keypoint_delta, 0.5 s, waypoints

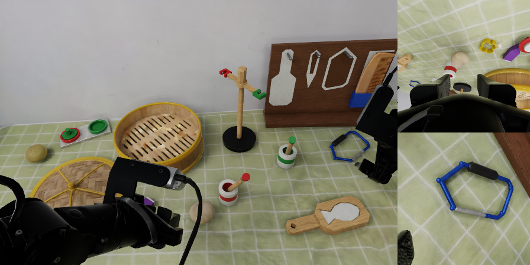R 322 445 388, 1 77 63, 56 -53 64, 84. L -88 415 233, 37 77 52, -90 16 41, 41. Camera 539, -5 70 71, 100 7 0

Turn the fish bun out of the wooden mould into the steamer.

R477492485527518373430572449 L500500500504499498496501502
